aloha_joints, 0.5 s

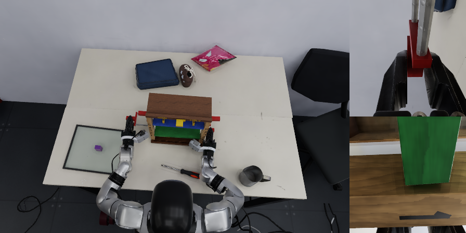R joints -37 -35 53 -2 -29 55 -23, 386 -165 72, 99 -12 0, 0 0 100, 16. L joints -27 45 -20 -11 50 31 -9, 404 203 137, 100 1 -1, -1 -1 -100, 15. Camera -18 10 1096, 42 -1 -91, 3 -100 2
[-0.466, 0.783, -0.342, -0.190, 0.865, 0.537, -0.149, 0.19, -0.646, -0.605, 0.927, -0.034, -0.514, 0.967, -0.409, 0.19]

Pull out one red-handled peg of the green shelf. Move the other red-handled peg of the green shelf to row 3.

[-0.478, 0.753, -0.370, -0.196, 0.898, 0.559, -0.150, 0.00, -0.646, -0.605, 0.927, -0.034, -0.514, 0.967, -0.409, 0.00]
